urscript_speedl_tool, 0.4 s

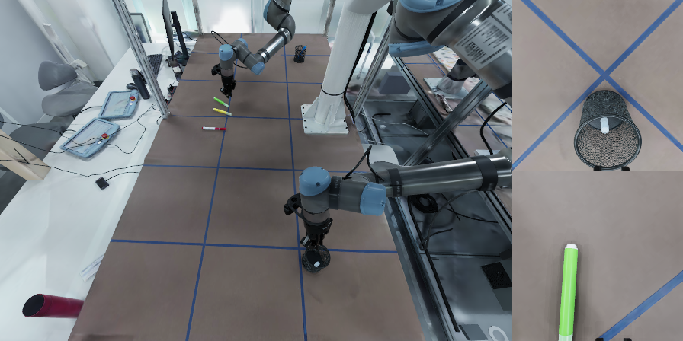R -183 871 1224, -6 99 13, 62 -7 78, 20. L 204 741 220, 20 95 -23, 74 0 67, 19. Camera 923, 0 82 58, 100 0 0

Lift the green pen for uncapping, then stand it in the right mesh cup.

speedl(in_tool([-0.016, -0.024, -0.007, 0.03, 0.00, 0.04]), a=5) # right
rq_move(197) # right
speedl(in_tool([0.000, 0.000, 0.000, 0.00, 0.00, 0.00]), a=5) # left
rq_move(200) # left
